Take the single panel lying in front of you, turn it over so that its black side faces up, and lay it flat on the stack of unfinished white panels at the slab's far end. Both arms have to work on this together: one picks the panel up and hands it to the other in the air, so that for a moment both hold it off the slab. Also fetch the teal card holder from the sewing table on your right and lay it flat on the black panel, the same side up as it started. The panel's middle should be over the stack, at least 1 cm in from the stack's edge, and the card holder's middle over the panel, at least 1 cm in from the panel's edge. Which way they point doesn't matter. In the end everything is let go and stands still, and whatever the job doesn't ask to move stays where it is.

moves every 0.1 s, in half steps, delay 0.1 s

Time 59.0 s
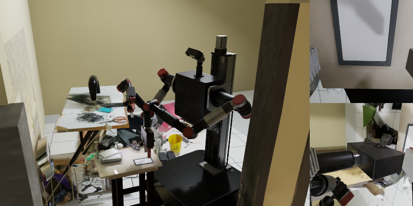C520 R468659642518541411483591538070e491688708 L491715612501600493472507596070e549666589 E489553

L497508501
L498506499
L498506499e501504513
L498506499501498498500e501506515
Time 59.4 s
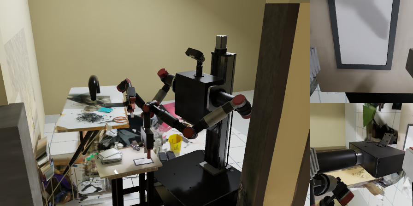C520 R468659642518541411483591538070e491688708 L490717611500600493472507596070e549667589 E489553

L499508502
L499506502
L497506501
L497506501
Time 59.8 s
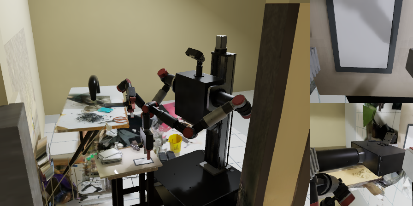C520 R468659642518541411483591538070e491688708 L490718611501600494471507595070e549668591 E489553

L498506499
L498508499
L497508501
L499506502
